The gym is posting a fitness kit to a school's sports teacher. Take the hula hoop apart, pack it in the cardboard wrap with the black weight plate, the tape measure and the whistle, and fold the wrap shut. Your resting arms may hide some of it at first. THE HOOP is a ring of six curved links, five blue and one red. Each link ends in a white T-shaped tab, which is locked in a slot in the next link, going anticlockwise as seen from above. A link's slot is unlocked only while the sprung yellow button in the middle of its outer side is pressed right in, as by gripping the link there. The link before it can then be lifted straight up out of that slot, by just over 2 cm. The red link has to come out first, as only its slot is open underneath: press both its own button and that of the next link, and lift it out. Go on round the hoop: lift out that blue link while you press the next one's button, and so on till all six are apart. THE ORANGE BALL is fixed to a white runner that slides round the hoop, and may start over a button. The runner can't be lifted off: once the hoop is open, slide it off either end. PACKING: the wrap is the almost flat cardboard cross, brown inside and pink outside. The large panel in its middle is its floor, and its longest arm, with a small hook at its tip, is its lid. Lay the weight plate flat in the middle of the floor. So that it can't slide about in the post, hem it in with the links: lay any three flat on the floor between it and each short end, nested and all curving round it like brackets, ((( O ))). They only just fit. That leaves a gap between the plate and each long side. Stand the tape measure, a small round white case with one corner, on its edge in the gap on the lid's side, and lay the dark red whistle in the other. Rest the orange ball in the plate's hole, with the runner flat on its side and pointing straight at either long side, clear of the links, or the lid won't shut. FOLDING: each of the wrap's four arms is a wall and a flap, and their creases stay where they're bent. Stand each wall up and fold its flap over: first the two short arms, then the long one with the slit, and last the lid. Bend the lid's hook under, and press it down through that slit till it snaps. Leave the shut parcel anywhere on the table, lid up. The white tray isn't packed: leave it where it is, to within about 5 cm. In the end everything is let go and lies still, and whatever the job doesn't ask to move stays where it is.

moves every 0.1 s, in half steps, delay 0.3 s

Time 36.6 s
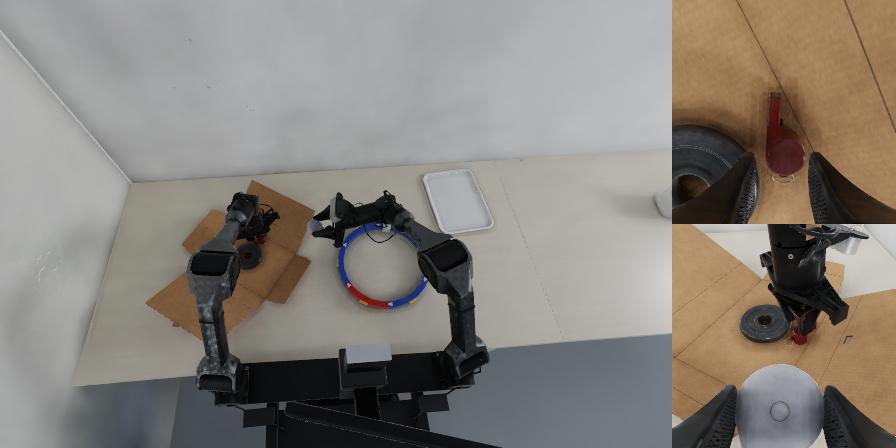C560 R482728375410543499502505600049 L435758381495600508584499555031

L502462502
L502464502
L502466502
L502472502
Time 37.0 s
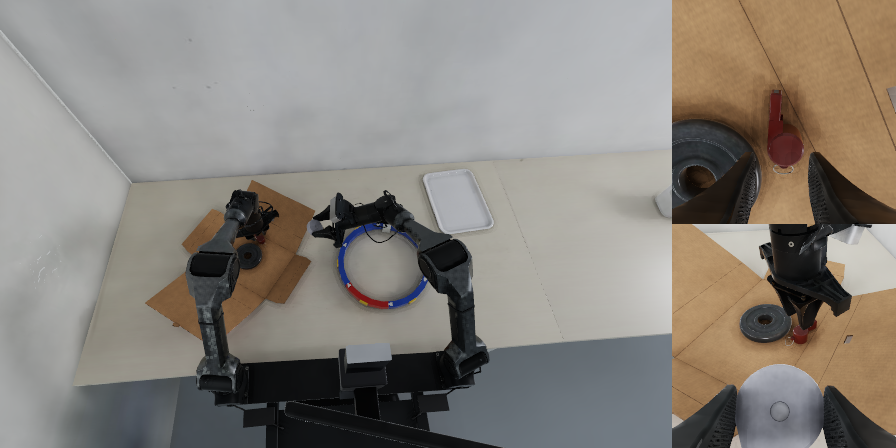C560 R482728375410544499502505600049 L435755381495600508583500555031

L504478500
L504480500
L504482502
L504482500
